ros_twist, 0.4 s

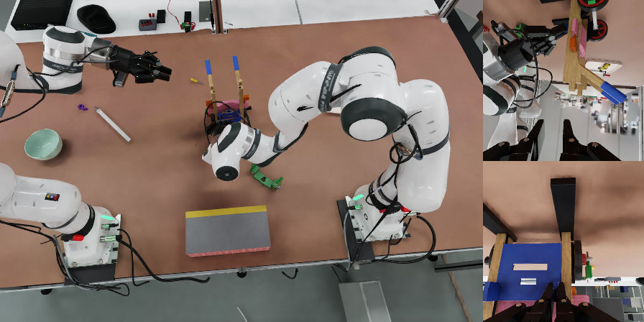R 364 28 101, 87 6 -49, -8 100 -1, 7. L 410 187 330, -18 -92 -34, 98 -16 -10, 25. Camera -264 -18 1050, 42 -2 -91, -8 -100 -1

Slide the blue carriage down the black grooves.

right_twist: {linear: {x: -0.002, y: 0.000, z: -0.007}, angular: {x: 0.00, y: 0.00, z: 0.00}}
right_gripper: {position: 0.000}
left_twist: {linear: {x: 0.000, y: 0.000, z: 0.000}, angular: {x: 0.00, y: 0.00, z: 0.00}}
left_gripper: {position: 0.025}
